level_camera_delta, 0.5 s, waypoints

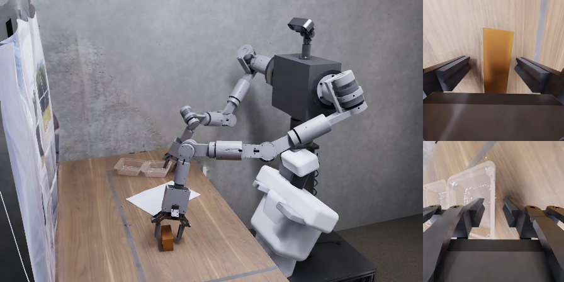R -224 887 2018, -40 83 38, 88 47 -8, 34. L -169 890 1362, -22 96 -14, -95 -25 -19, 74. Camera 923, 0 34 94, 100 0 0

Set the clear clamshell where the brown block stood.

R500500500500500500467 L500500500500500500461
